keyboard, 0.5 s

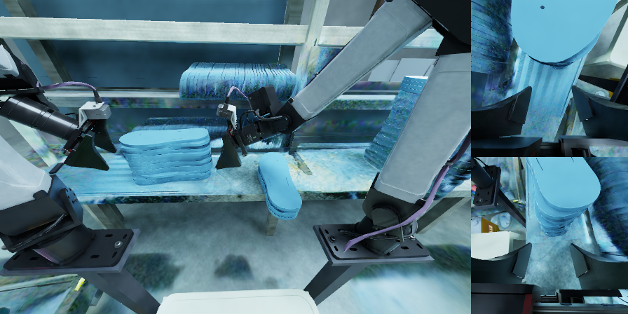R -41 269 396, -90 43 4, 7 5 100, 87. L -378 257 373, 63 71 30, 37 6 -93, 87. Camera 351, 1 56 83, 100 -2 0

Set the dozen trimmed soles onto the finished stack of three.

R> r1 L> r1
